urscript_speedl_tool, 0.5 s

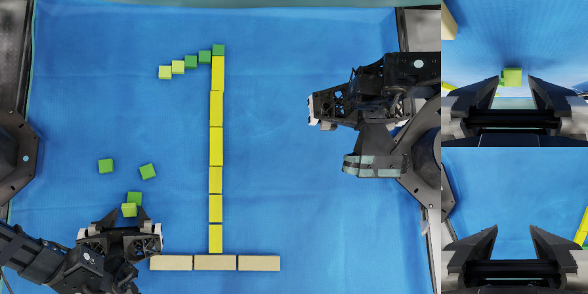R 229 636 198, 1 100 0, -100 1 1, 47. L -170 775 44, -5 79 61, -100 -1 -7, 44. Camera 801, 2 97 23, 100 -2 0

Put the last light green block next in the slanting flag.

speedl(in_tool([0.000, 0.000, 0.000, 0.00, 0.00, 0.00]), a=5) # right
rq_move(74) # right
speedl(in_tool([0.000, 0.001, 0.000, 0.00, 0.00, 0.00]), a=5) # left
rq_move(84) # left
